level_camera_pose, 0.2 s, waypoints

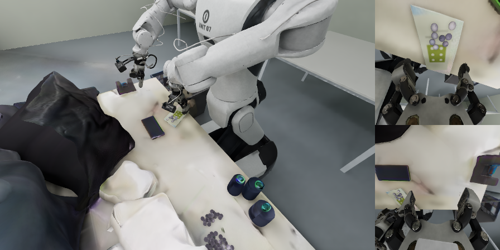R -291 514 822, -30 94 -18, -53 0 85, 109. L -51 626 719, 0 100 1, -86 0 51, 104. Camera 677, 0 73 69, 100 -1 0
R427628456470594482447500585109 L487656430500600501414500551104

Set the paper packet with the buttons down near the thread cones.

R427628456470594482447500585110 L486660430500600501413500550105
